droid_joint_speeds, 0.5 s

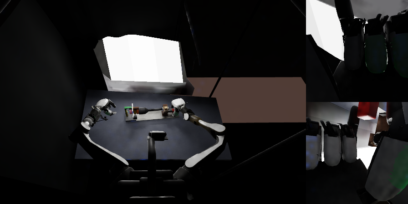R joints -34 -68 77 -138 -19 93, 532 -159 55, 2 58 -81, -99 -11 -10, 51, tips 28 112 72, 31 36 77, 19 75 5, 35 73 -7, 50 72 -24. L joints 68 -45 81 -6 -48 -5, 485 313 145, 15 -94 -31, 99 14 4, 36, tips 38 -109 66, 38 -48 70, 19 -76 8, 34 -74 -5, 46 -74 -24. Camera -182 24 1294, 54 -1 -84, 0 -100 1

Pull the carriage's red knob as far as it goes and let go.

[0.00, -0.01, 0.01, 0.02, -0.01, -0.01, 0.99, 0.002, -0.023, -0.003, 0.001, 0.022, -0.005, 0.000, 0.000, 0.000, 0.000, 0.000, 0.000, 0.000, 0.000, 0.000, 0.00, 0.00, 0.00, -0.01, 0.00, 0.00, 0.56, 0.000, 0.000, 0.000, 0.000, 0.000, 0.000, 0.000, 0.000, 0.000, 0.000, 0.000, 0.000, 0.000, 0.000, 0.000]
